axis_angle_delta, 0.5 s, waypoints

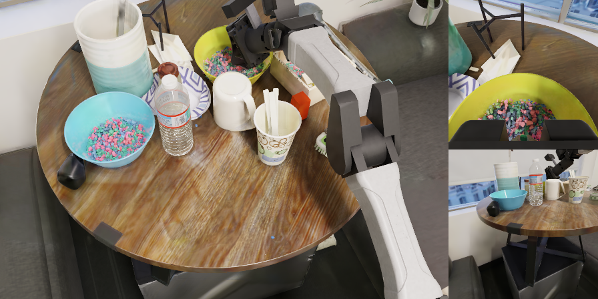R 660 -57 40, 74 31 -60, 38 -93 -1, 8. Camera -1 324 792, 50 -27 -82, -47 -88 0

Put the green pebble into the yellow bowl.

position: 0.6 -0.1 0.7; rotation: -0.14 -0.95 -0.27 1.6; gripper: 0.0
